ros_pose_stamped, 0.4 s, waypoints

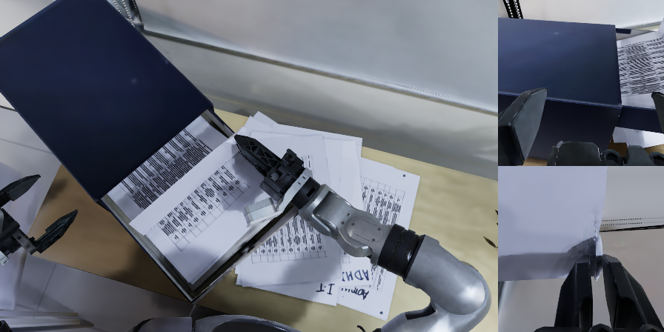R 298 84 361, 45 88 13, -6 -12 99, 9. L 165 352 315, 84 -47 -26, -49 -87 1, 81. Camera 73 23 957, 30 7 -95, 21 -98 0
right_pose: {position: {x: 0.2983, y: 0.0843, z: 0.3606}, orientation: {x: 0.156, y: 0.642, z: 0.730, w: 0.175}}
right_gripper: {position: 0.0088}
left_pose: {position: {x: 0.1654, y: 0.3517, z: 0.3150}, orientation: {x: 0.770, y: -0.198, z: 0.586, w: 0.158}}
left_gripper: {position: 0.0813}

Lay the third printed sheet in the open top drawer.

right_pose: {position: {x: 0.2813, y: 0.0620, z: 0.3330}, orientation: {x: 0.199, y: 0.773, z: 0.590, w: 0.125}}
right_gripper: {position: 0.0000}
left_pose: {position: {x: 0.1654, y: 0.3515, z: 0.3149}, orientation: {x: 0.770, y: -0.198, z: 0.586, w: 0.158}}
